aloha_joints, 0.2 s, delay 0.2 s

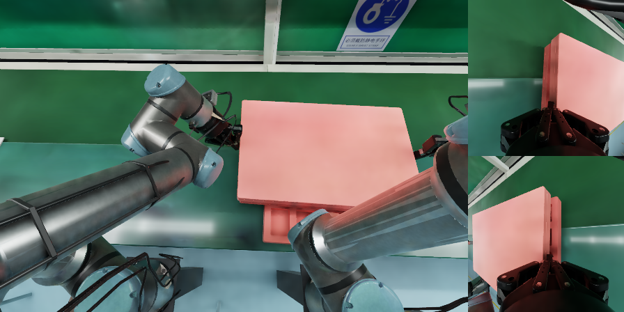R joints 30 -77 106 -93 -75 -241, 388 -518 134, 2 49 -87, -3 -87 -49, 0. L joints 57 -88 130 -148 -114 145, 407 21 134, -2 -49 -87, -2 -87 49, 0. Camera 77 -3 754, 43 4 -90, 4 -100 -3
[0.987, -1.531, 2.269, -2.591, -1.997, 2.526, 0.00, 0.528, -1.349, 1.846, -1.626, -1.302, -4.203, 0.00]

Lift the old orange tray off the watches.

[1.071, -1.521, 2.246, -2.545, -2.029, 2.619, 0.01, 0.590, -1.368, 1.881, -1.645, -1.270, -4.148, 0.00]
